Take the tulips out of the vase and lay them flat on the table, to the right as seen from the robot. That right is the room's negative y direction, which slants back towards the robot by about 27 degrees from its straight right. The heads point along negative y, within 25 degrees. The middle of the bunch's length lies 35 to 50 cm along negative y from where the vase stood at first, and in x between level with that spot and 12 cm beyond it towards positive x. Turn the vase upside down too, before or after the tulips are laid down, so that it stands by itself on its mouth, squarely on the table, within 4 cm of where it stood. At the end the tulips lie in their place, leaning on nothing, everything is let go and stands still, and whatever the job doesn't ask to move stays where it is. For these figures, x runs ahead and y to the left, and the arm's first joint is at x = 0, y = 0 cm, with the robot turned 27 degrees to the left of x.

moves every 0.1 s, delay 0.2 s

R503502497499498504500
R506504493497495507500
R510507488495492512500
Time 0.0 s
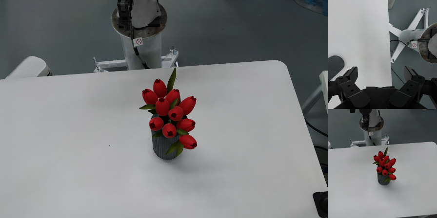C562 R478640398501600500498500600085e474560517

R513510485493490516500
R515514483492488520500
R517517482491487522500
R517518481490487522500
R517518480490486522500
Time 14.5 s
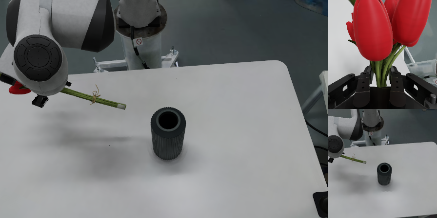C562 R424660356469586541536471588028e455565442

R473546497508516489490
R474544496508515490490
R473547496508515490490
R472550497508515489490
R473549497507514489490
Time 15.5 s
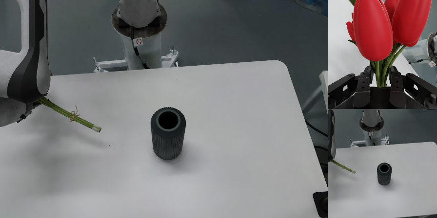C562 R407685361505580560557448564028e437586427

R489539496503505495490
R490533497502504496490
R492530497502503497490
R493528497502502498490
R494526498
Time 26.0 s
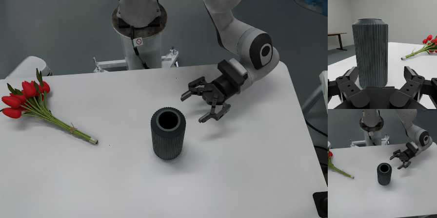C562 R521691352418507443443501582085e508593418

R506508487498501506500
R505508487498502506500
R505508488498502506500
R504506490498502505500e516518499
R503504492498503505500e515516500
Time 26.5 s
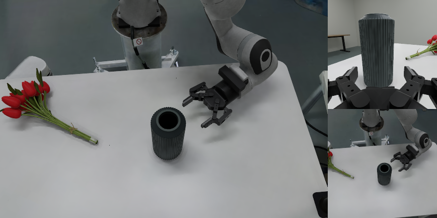C562 R522694349420504441441501580085e510596417

R503502493498503504500
R503502494499503503500
R502502494499503503500
R501503494499503503500
R501503495499503503500
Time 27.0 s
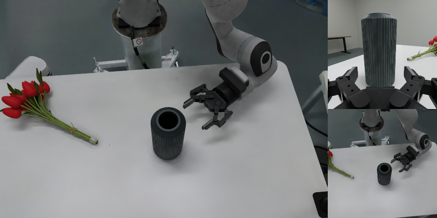C562 R523695348420502440440500580085e512598417

R501502497499503502500
R501500499499503501500
hold
R500498501
R499498502
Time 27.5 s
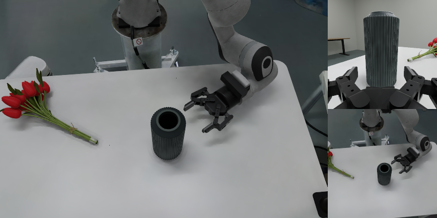C562 R523696346419499442442499581085e514601416

R499498502
hold
hold
hold
R491498495
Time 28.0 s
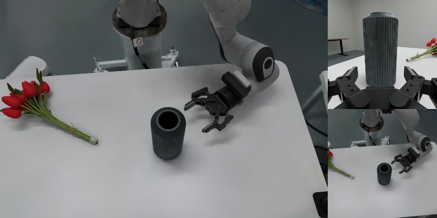C562 R523695346418499443443499582085e514601416

R482497488
R474497482
R470496478
R474497479501497498500
R479498480501496498500
R483498483502495498500
R487498486502495499500
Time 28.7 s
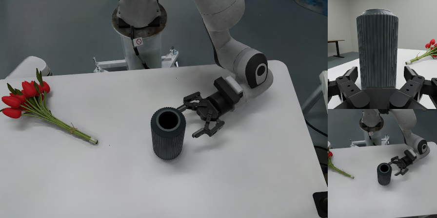C562 R515695342416498446446500584085e511601415

R491499489502495499500
R492499490501495499500
R492499490501495498500
R491500490501495498500
R490499489502495498500
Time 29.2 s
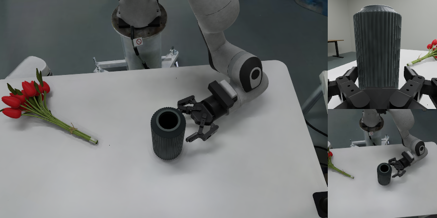C562 R511695339416498446446500584085e508600414

R490499489501495498500
R492499490501495499500
R494499492501495499500
R496500494502495499500
R497500495502495498500
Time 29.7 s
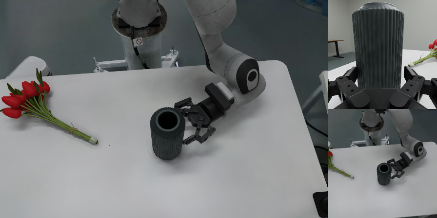C562 R508694337416498446446500584085e507600414

R497500495502495498500
R497500495502495498500
R497499496501496499500
R498498498
hold
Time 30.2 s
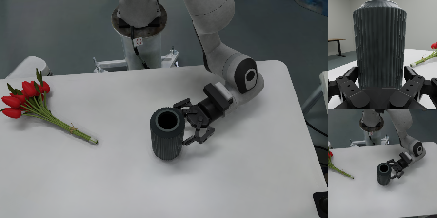C562 R508695336417499444444500583085e506599414

hold
hold
hold
hold
hold
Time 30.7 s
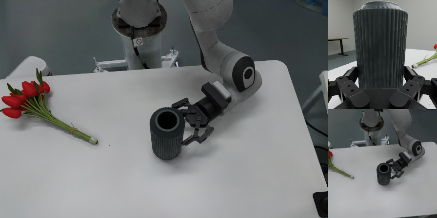C562 R507694335419500442442499581085e505597414

R500501499500501500460
R500501499500501500460
R500501499500501500460
R500501499500501500460
R500501500500501500460
hold
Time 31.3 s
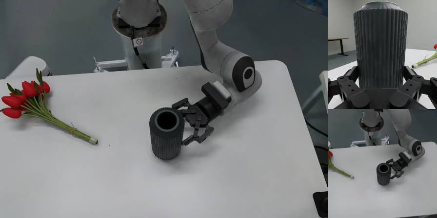C562 R507694335419500442442499581083e505597414

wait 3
R500500500
hold
R501495500
R501490500
R502481501
R502471502
R503462503
R503455504
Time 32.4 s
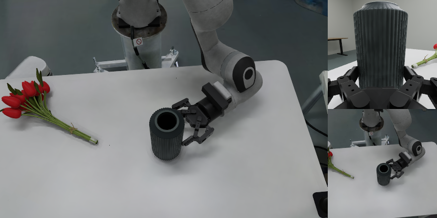C562 R507694335418500442442499582083e505597414

R502461505508499506490
R500470507516499512490
R498480508529499521490
R497486508538498527490
R497488508548498534490
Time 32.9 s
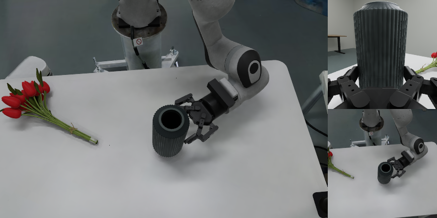C562 R509685334418500443444487582083e505592417

R498487507554498538490
R498486506558498541490
R498486505560498543490e505484513
R498485505561498544490e506484514
R498484505562498544490
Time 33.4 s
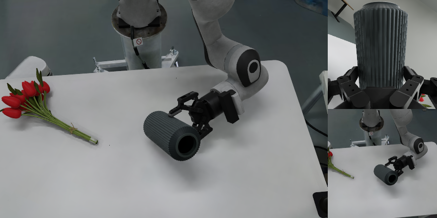C562 R509686335418501443465421550083e505592417

R499483506560498543490
R499483506544498532490
R499484505545498533490
R498484505549498536490
R498485505555498540490
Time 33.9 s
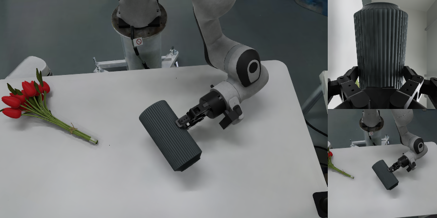C562 R509686335418502443512403480083e506591418

R498485505555498540490
R499484505554498539490
R499484505548498535490
R499484505542498531490e506485514
R499484505533498525490e506485514
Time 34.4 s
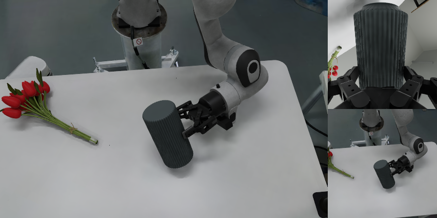C562 R508686334417502444549452427083e507591419

R499484506526498520490
R499489506516498513490
R499493506509499507490
R498495505504499504490
R498497505501499503490
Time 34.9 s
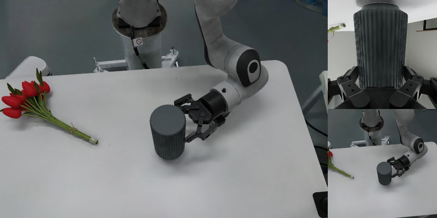C562 R509686335418501443557497418083e508591420

R499499505
R499500505
R500501504
R500501503
R500500503
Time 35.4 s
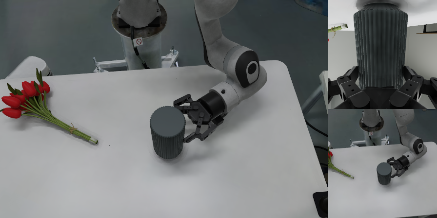C562 R508688335418502443557501418083e509591419

R500500503
R500500503
R500500503
R500500503
R500500503
R499500503
R499500503
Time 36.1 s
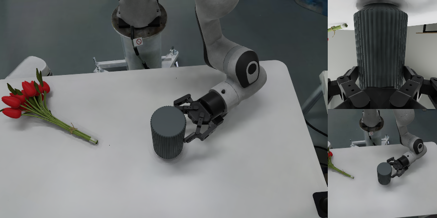C562 R508688335418501443557501418083e509591420

R499500502
R499500502
hold
hold
hold
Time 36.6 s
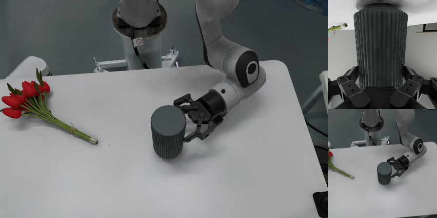C562 R508688336418500443557500418083e510592420

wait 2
R500501499
R500502499
R500503499
R500505499
R500506499
R500507499
R500507499
R500507499
R500507499
R500507499
R500507499
R500500500
R500500500500500500490
hold
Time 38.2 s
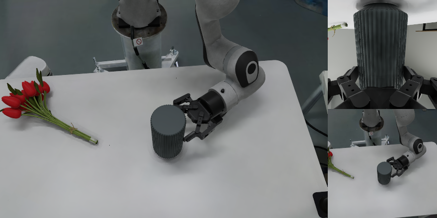C562 R508688336418499443557500418083e510592420

hold
R500500500500500500514
hold
R503500502
R505500503
R512497507
R519495511
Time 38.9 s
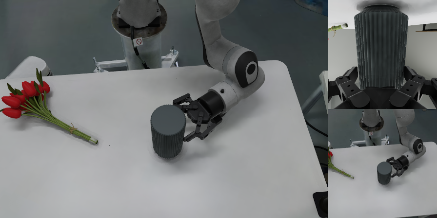C562 R508689336418499443557501418085e510592420

R526489516
R528486520
R527485520
R523484517
R518483513500503499500
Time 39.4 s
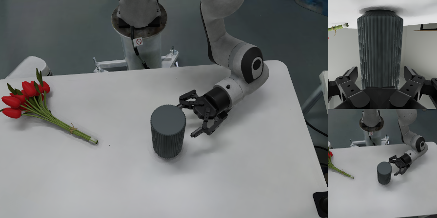C562 R514689340419498441559501419085e513593421

R514483510500503498500
R511484508501503498500
R510484508501503498500
R509484508501503499500
R510484508
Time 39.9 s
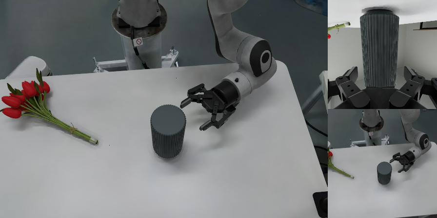C562 R520687344419498441559500419085e515592423

R510485508
R509486507502502499500
R506487505502502499500
R504487504502503499500
R503488504502503499500
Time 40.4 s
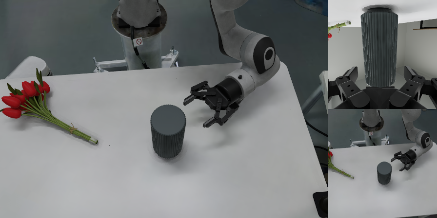C562 R523686346419497441559500419085e516592423

R503488503502503499500
R503488503502502499500
R503489502
R502492502
R500496501
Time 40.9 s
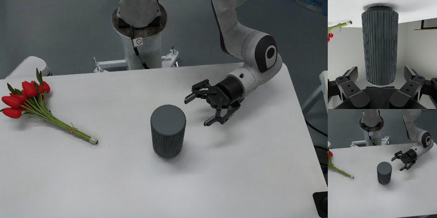C562 R523684347419498442558499419085e516591424

hold
R498503500
R498504500
R498504500
R498503500
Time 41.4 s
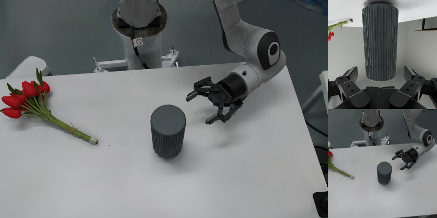C562 R524682347418499443557500418085e516589425

R499503500
R500502499
R500502499
R501502499
R501502499
R501502499
R501502499
R501501499
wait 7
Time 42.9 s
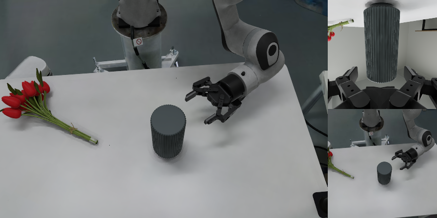C562 R523682347418499443557501418085e515589425

hold
hold
hold
hold
hold
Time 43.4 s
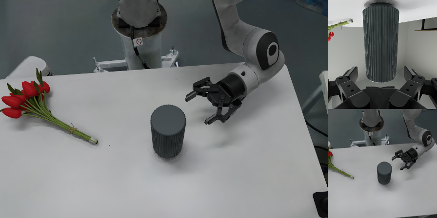C562 R523682347418499442558500418085e515589425

hold
hold
hold
hold
hold
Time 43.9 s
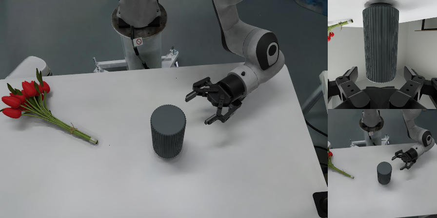C562 R523682347418499442558500418085e515589425

done
